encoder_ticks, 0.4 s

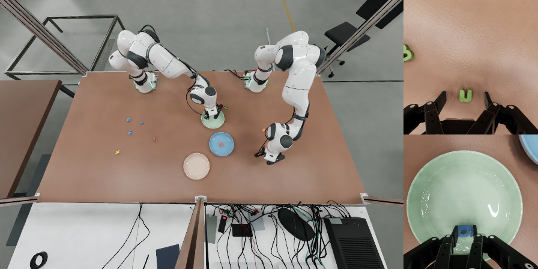R joints 49 44 14 -94 -14 136 4, 325 72 20, 0 0 -100, 91 -41 0, 32. L joints -3 39 -2 -103 3 142 -31, 649 479 13, 0 0 -100, 41 -91 0, 75. Camera 854 30 1051, -33 -1 -94, 0 100 -1
2605,2544,2207,974,1892,3599,2092,32,2014,2488,2025,874,2081,3661,1697,75

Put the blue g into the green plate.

2601,2524,2211,964,1896,3588,2091,72,2014,2490,2026,875,2081,3662,1691,34
